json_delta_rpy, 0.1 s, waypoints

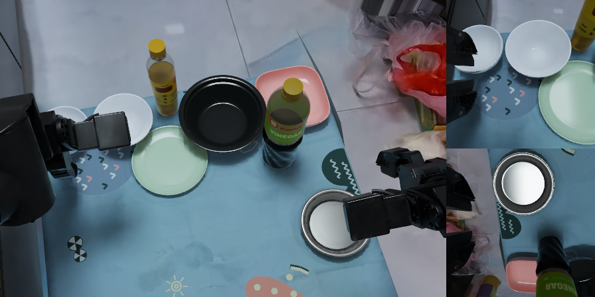R 414 -279 132, 47 -2 -88, 88 1 47, 28. L 605 211 77, 36 -2 -93, -93 3 -36, 19. Camera 167 39 921, 41 -9 -91, -22 -97 0

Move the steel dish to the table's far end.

{"right": {"position": {"x": 0.3, "y": -4.2, "z": -0.3}, "rotation": {"roll": 0.0, "pitch": 0.0, "yaw": 0.2}}, "left": {"position": {"x": -21.6, "y": -30.8, "z": 12.4}, "rotation": {"roll": -0.1, "pitch": -0.2, "yaw": -6.3}, "grip": 0.24}}
